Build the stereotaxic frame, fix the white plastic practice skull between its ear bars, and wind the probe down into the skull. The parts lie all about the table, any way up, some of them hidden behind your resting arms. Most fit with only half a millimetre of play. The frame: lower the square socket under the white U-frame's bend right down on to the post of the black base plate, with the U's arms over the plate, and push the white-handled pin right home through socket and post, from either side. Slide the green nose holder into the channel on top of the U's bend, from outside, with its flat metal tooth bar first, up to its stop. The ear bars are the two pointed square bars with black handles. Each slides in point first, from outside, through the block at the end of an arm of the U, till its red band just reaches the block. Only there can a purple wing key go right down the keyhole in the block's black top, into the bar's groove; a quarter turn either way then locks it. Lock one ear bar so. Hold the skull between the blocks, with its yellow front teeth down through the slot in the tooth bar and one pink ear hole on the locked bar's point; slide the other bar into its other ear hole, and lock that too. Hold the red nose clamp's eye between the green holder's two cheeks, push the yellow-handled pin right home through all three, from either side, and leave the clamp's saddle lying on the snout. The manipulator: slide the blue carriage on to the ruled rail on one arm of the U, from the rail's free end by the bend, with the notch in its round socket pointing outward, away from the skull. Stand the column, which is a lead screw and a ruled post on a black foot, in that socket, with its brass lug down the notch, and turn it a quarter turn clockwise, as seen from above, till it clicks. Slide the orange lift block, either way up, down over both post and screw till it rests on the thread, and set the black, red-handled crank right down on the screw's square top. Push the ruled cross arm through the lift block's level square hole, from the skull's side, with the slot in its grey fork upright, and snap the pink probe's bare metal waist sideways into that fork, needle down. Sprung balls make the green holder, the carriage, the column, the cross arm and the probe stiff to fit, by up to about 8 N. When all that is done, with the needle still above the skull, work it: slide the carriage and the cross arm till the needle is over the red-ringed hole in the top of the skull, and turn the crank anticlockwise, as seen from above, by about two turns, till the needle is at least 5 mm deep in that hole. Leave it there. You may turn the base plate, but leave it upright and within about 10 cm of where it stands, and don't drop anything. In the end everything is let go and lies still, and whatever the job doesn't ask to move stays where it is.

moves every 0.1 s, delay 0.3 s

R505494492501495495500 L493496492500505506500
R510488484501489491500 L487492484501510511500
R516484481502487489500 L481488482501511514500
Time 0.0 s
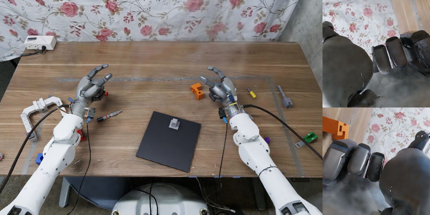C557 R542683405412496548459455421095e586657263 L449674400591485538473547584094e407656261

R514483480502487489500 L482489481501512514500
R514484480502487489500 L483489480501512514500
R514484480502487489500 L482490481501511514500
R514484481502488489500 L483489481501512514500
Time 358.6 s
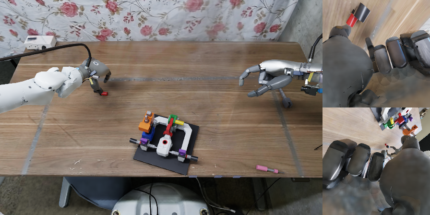C557 R568652365434568468522477405044e618619267 L435700408480597513518491598037e395599303

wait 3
L493507502499500499500
L488513503498499499500
L486513503
L490510503499500500500
L492509504
L491508503499499500500
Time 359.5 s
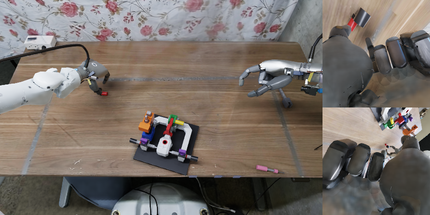C557 R568652365434568468522477405044e618619267 L432704409481598511517493598038e397601303

L494505502
L497505501
L498506501
L498507500
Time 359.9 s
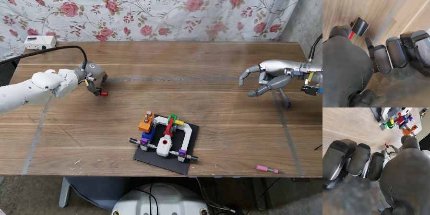C557 R568652365434568468522477405044e618619267 L430707410481598510517494598038e399604304

L498506501
L498507501
L499504500
L499502500
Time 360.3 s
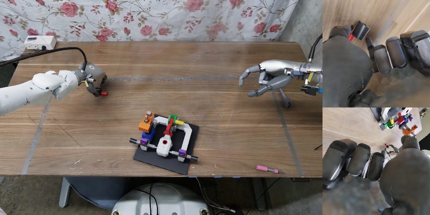C557 R568652365434568468522477405044e618619267 L429709410481598510517494598038e400605305

L499500500499500500461
L500500500499500500461
L500500500500500500481
L500500500500500500480
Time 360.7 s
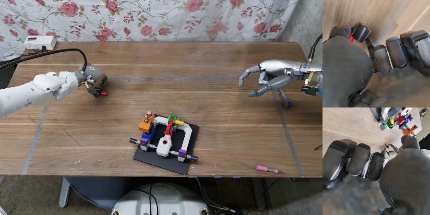C557 R568652365434568468522477405044e618619267 L429711410481598509517494598022e400606305

L499500500500500500480
hold
hold
hold
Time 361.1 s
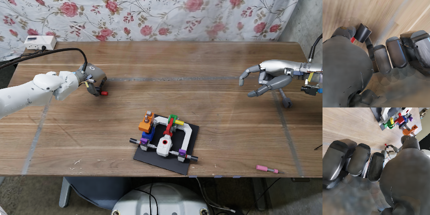C557 R568652365434568468522477405044e618619267 L429710410481598509517494598022e400606305

hold
L500497500
L500493500
L500483501
L500476501
L501466501
L502460501
L503473502
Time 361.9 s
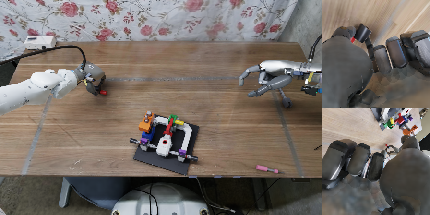C557 R568652365434568468522477405044e618619267 L428705410481598508517495598022e398602304

L503490501
L502501498
hold
hold
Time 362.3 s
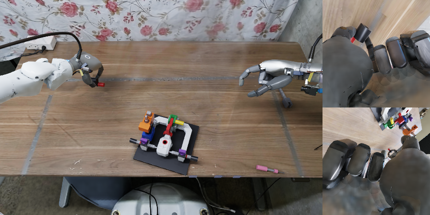C557 R568652365434568468522477405044e618619267 L429695410482598509517494598022e395597302

hold
L493493503498501493490
L486487506496502486490
L484482506496500483490
L491482501495500483490
L500483495495501483490
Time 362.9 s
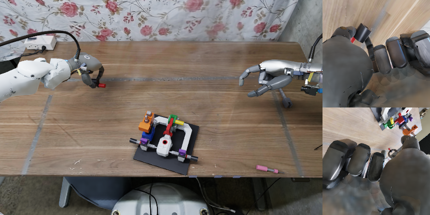C557 R568652365434568468522477405044e618619267 L428693410492600506519496598022e396598303

L502483494496501483490
L504485490496501483490
L506486487495500484490
L508485485495500484490e511521500
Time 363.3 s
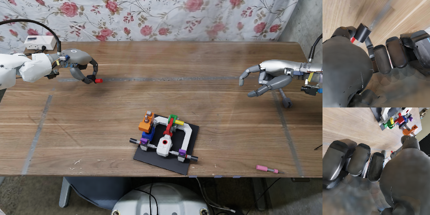C557 R568652365434568468522477405044e618619267 L428686408518598498520498598022e401605305

L513484483496501482490
L516491476494503485490
L519490475494503483490
L514489487498502488490
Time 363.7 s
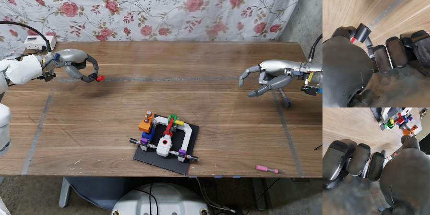C557 R568652365434568468522477405044e618619267 L433678402542591493520499598022e406613307

L515492485498502490490
L520488481496501487490
L519490481496501489490e469501476
L523490478497502489490e476506476
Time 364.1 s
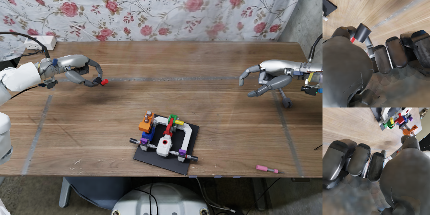C557 R568652365434568468522477405044e618619267 L439675394557581486523500597022e402617302

L528480480499501485490
L525481480498501486490
L526489476497502488490
L526491475496502489490
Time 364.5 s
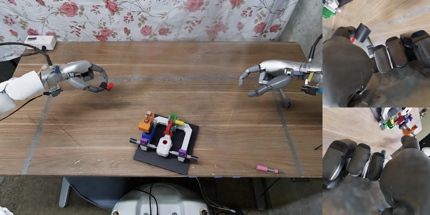C557 R568652365434568468522477405044e618619267 L447671386569570482524501597022e393617294

L527491473496502489490
L517494483498501493490
L518495483498501493490
L522492480497501491490
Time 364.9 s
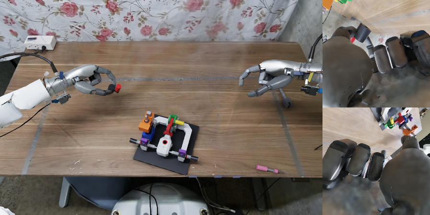C557 R568652365434568468522477405044e618619267 L457667377579557478526501597022e388617289

L527492473496502490490
L517495482498501493490
L517495483498501494490
L522493479498501492490
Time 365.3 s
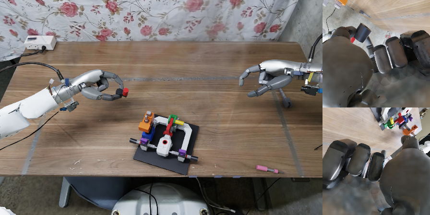C557 R568652365434568468522477405044e618619267 L465664369585547475527501596022e386618285

L528492473497502491490
L517496482498501494490
L516496484498501495490e498507491
L518495483498500494490
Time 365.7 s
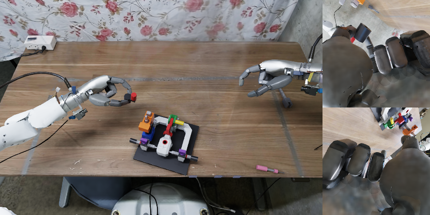C557 R568652365434568468522477405044e618619267 L473661361589537473529501596022e385619282

L521493481499501494490
L516494485499500495490
L510496491499500497490
L508501493
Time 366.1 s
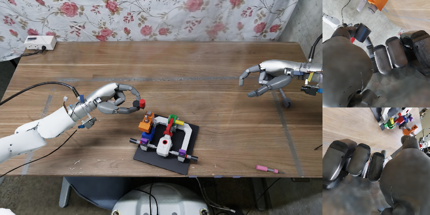C557 R568652365434568468522477405044e618619267 L480660355591530471530501595022e384621279

L507503494500500498490
L507503494
L506502496
L503503499
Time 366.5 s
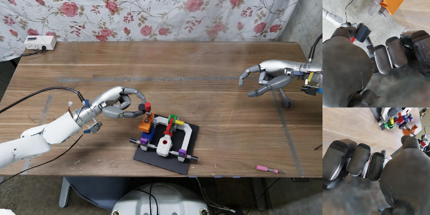C557 R568652365434568468522477405044e618619267 L484660351592527471530501595022e384622278

L502505499
L501507500
L500506501
L500503501
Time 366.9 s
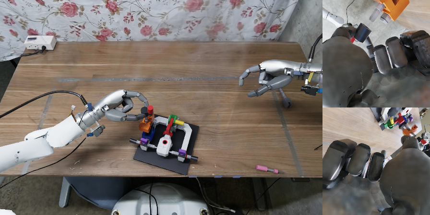C557 R568652365434568468522477405044e618619267 L485662350592527471530501595022e385624278

hold
hold
hold
hold
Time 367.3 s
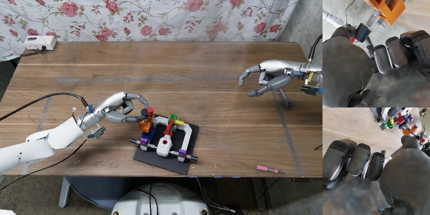C557 R568652365434568468522477405044e618619267 L485664350592527471530501595022e386625279

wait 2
L501501500499499499490
L501501500499497499490
L501501500499496499490
L500501500499496500490
L500501500499496500490
L500500499499496499490
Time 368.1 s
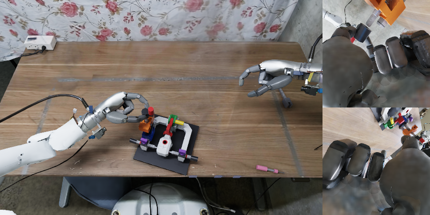C557 R568652365434568468522477405044e618619267 L486664351593525474527501596022e385625278

L500501499
L500502499
L500502501
L500503501
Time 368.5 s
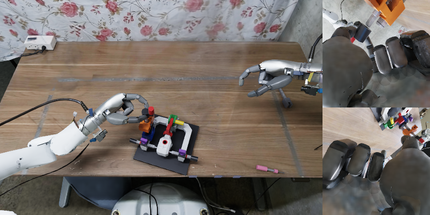C557 R568652365434568468522477405044e618619267 L486664350594524478522502597022e385625276

L500503500
L499502500
L499502500
L500503500
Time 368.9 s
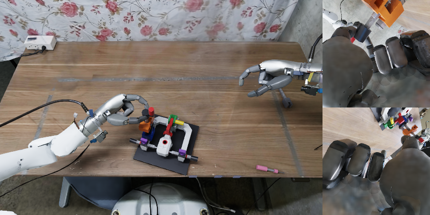C557 R568652365434568468522477405044e618619267 L486665350594524478522502598022e385626276

L500502500
hold
hold
hold
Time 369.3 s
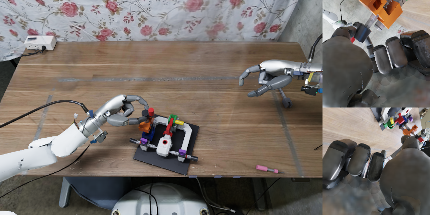C557 R568652365434568468522477405044e618619267 L486666350595524478522502598022e385626276

L500503500
L500506500
L500506500
L500506500
L500507500501499499490
L500505500
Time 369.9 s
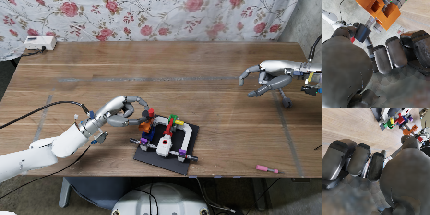C557 R568652365434568468522477405044e618619267 L486667350595524478522502598022e386627277

L500504500
hold
L500502500
L500502500
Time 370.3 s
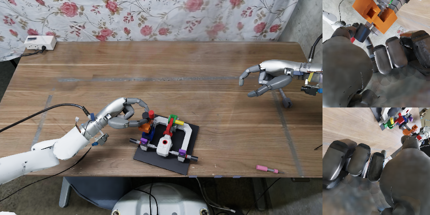C557 R568652365434568468522477405044e618619267 L486669350595524479521501598022e387629277

L500503500
L500502500
L500502500
hold
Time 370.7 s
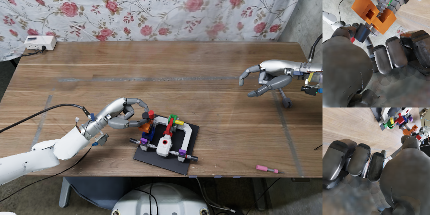C557 R568652365434568468522477405044e618619267 L486670350595524479521501598022e387629277

hold
hold
L500501500500500501521
L500501500500500501521
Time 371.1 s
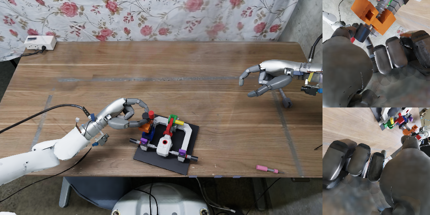C557 R568652365434568468522477405044e618619267 L486670351595523479521501598022e388630277

L500501500500500500516
hold
hold
hold
hold
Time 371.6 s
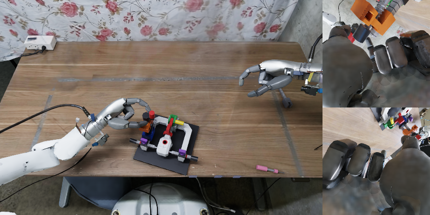C557 R568652365434568468522477405044e618619267 L486670351595524479521501598038e387630277

L495495501
L490490502
L476478506
L467469508
L477478506
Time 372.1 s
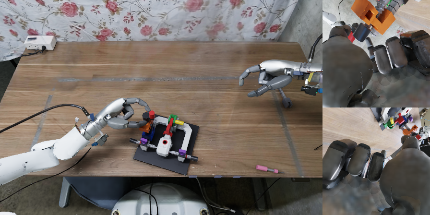C557 R568652365434568468522477405044e618619267 L484669351595524479521502598038e386628276

L494492501
L502500498
hold
hold
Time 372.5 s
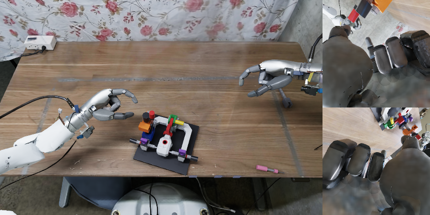C557 R568652365434568468522477405044e618619267 L475661353595524479521501598038e382623275

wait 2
R507504502500504502500 L486495495500501501500
R513508504499509504500 L473490491500501502500
R517512504498511505500 L465487491501500503500
R511509502499507503500 L479491493
R511509502499508502500 L479491494500501503500
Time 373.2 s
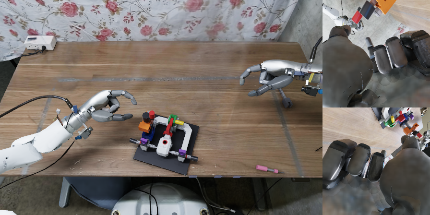C557 R570653366430566472517477404044e619619266 L470660351594525478522502598038e381621273

R514509505499510503500 L473490491500502504500
R516512504498511503500e499510484 L465487492501501505500
R510508502499507502500e497512489 L479492494
R509506502499508503500 L478492495500500503500
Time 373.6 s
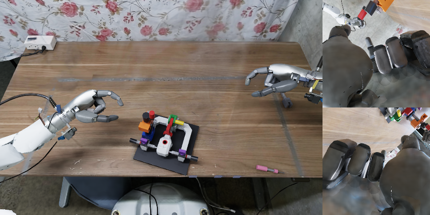C557 R575656368424562481506477403044e620620261 L460656347593529477524502597038e377614268

R513506505499510503500 L473490491500502504500
R516512504498511502500 L464488493500501506500
R510507502499507501500 L478493496500500504500
R509507502499507501500e499507489 L477493496500500504500
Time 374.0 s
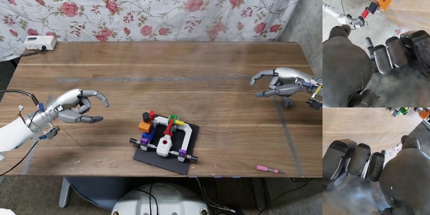C557 R580660370420559490494475403044e620623256 L450652344590534475526503597038e374609263

R513508504499510502500e498508486 L471492494501503504500
R509506502499507502500 L477493498501500504500
R509506502499507501500 L478494496500499505500
R507503503500506501500 L484496495499499504500e500474504
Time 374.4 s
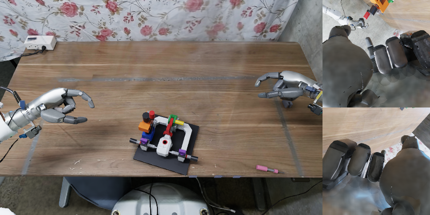C557 R585663372418557499482473405044e620624251 L439648341588539472528504596038e372604260

R509508502499507501500 L473495493498499507500e500471500
R512509504499510500500 L465494490497500509500e499472495
R515511504498512500500 L457492489498500510500e499475492
R509507501499507501500 L466494491498500508500e499483493
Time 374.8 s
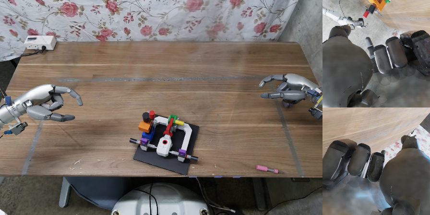C557 R589665373418557506474472407044e620625248 L434646341586544473528505596038e372598261

R509507502499507500500 L466496493498500508500
R513509504499510500500 L465496494498500509500
R514511504498512500500 L463494496499500509500
R508508502499507500500 L476495499499499506500
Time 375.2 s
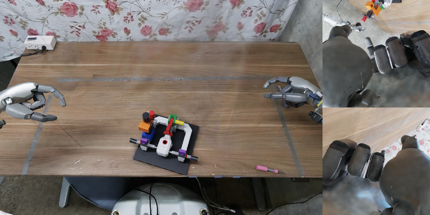C557 R594669375419557516462471412044e620625244 L421643338580552471529510595038e372591259

R510508503499508499500 L477498503498498508500
R516511505498513498500 L470497506497498512500
R514512503498511498500 L471495508498497512500
R514511504498511498500 L485502519496496512500
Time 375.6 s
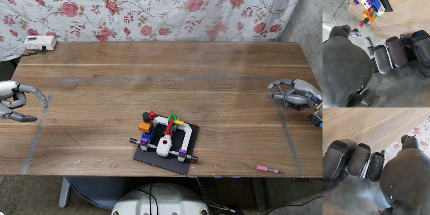C557 R599672377423558527450470419044e619626241 L410641337574560468529515595038e372588258

R519513507498515497500 L495511528494495514500
R512510504498511498500 L501505523497497508500
R508509502498508498500 L511507520498499504500
R512510504498509497500 L518517520496498504500e502499512
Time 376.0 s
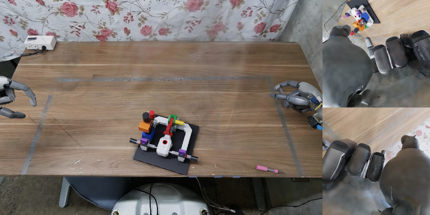C557 R607677380432561540434470432044e619627239 L402644344563570466520527594038e372585260

R513512505498511497500 L523518523495498504500e502500513
R507507503499507498500 L516506517
R506507503498506498500 L519506514499500501500
R512509505498509496500 L523513517
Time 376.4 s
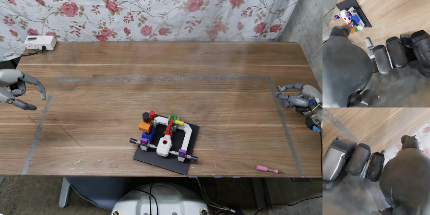C557 R613681382441565547423472442044e618628239 L407649352559572465515533593038e373582265

R513511506498510496500 L529516518498500501500
R505508503498506498500 L518511510
R510510505497508496500 L508504502e500504500
R518514508497513493500 Le498506496
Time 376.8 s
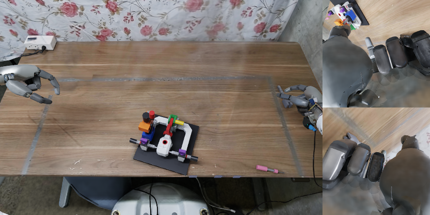C557 R618684383450569552416474453044e617630241 L415653360558573464514534593038e374581270

R520517509496515491500e489518522
R518518510496515491500 L501499501
R508510507498508496500
R507509506497506496500
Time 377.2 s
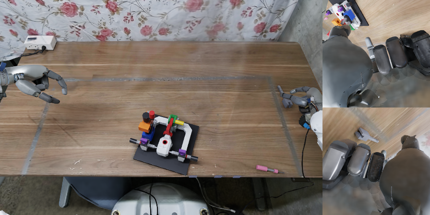C557 R626689385466576556407482469044e615633246 L417654360558573464514535593038e375581272

R514511506497508493500
R512511507497508493500
R505509503498505497500
R505506503498504498500
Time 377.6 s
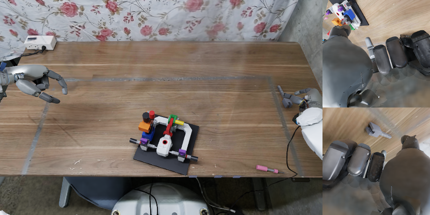C557 R631693389481580557402490482044e611638253 L417654360558573463514535593038e375581272

R507506503498504496500
R506506503498504496500
R504507502498503497500
R505506502499503498500
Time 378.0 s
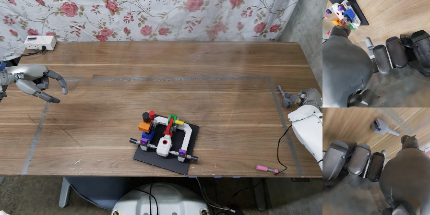C557 R634695390490582556401495489044e608640258 L417654360558573464514535593038e375581272

R505505503499503498500
R505505502498503497500
R503503502499502498500
R500503501
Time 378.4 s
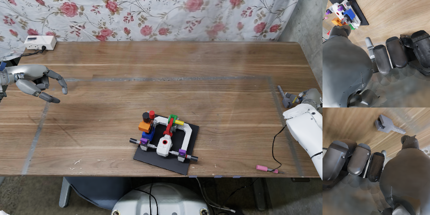C557 R637697391495584554400499493044e606642262 L417654360558573464514535593038e375581272

hold
hold
hold
hold
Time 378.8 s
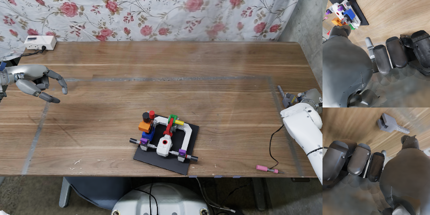C557 R638698391498584554400500495044e605643264 L417654360558573464514535593038e375581272

R499510504
R500520507500501499500
R500526506
R500524505
R501517504
R501514504
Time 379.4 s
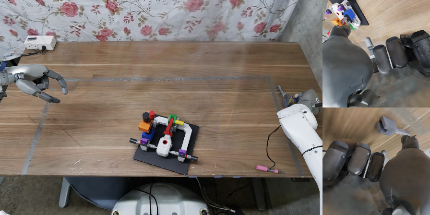C557 R637704393499584554400501496044e603644266 L417654360558573464514535593038e375581272

R501511503
R500510502
R500509502499500500500
R500508502
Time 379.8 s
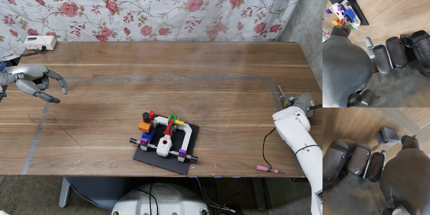C557 R638710395499584554400501496044e600645269 L417654360558573464514535593038e375581272

R500506503
R499506502
R499505501
R500504501
